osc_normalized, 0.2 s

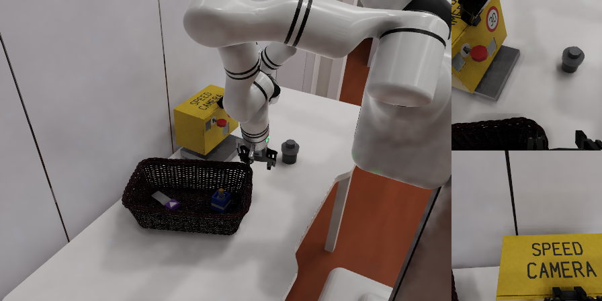R 464 -72 189, 66 -2 -75, -3 -100 0, 20. L 283 64 129, 16 -50 -85, -96 -28 -2, 46. Camera -50 783 731, 42 -70 -58, -86 -51 0

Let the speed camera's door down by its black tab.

[-0.152, 0.003, -0.015, 0.000, 0.000, 0.000, 1.00, 0.000, 0.000, 0.000, 0.000, 0.000, 0.000, -0.42]
